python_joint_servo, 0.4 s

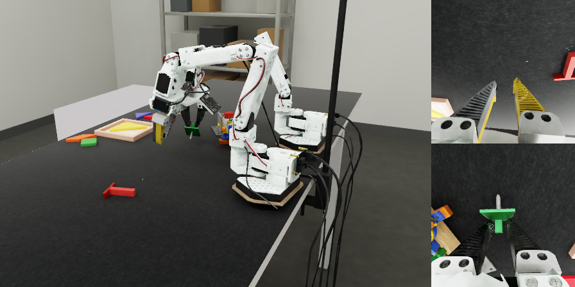R joints -15 28 -13 75 2, 244 -55 50, 2 1 -100, 97 23 2, 8. L joints -8 -16 27 63 97, 202 137 86, 29 1 -96, -11 99 -2, 14. Camera -224 738 340, 42 -84 -35, -89 -45 0
right.servo_j([-0.269, 0.482, -0.235, 1.313, 0.029])
right.gripper.move(0.008)
left.servo_j([-0.144, -0.275, 0.473, 1.092, 1.696])
left.gripper.move(0.014)

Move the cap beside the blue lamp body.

right.servo_j([-0.313, 0.548, -0.168, 1.192, 0.038])
right.gripper.move(0.000)
left.servo_j([-0.147, -0.274, 0.473, 1.092, 1.696])
left.gripper.move(0.013)
